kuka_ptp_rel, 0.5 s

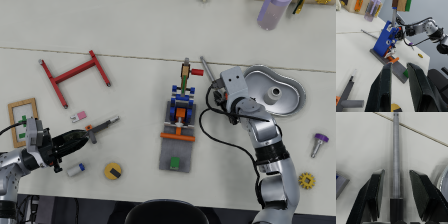R joints -52 -35 21 16 43 62 6, 401 -121 37, 63 32 -71, 43 -90 -2, 32. L joints 5 67 8 5 -76 20 -70, 240 197 140, 46 -89 -2, -76 -40 50, 18. Camera 68 2 925, 29 1 -96, 5 -100 0

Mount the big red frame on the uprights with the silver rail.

R: PTP_REL {A1 -0.07, A2 0.38, A3 0.14, A4 0.66, A5 -0.63, A6 -0.45, A7 0.42}
R: GRIP(31.7)
L: PTP_REL {A1 0.04, A2 -0.13, A3 -0.02, A4 0.19, A5 0.21, A6 -0.08, A7 -0.24}
L: GRIP(17.9)
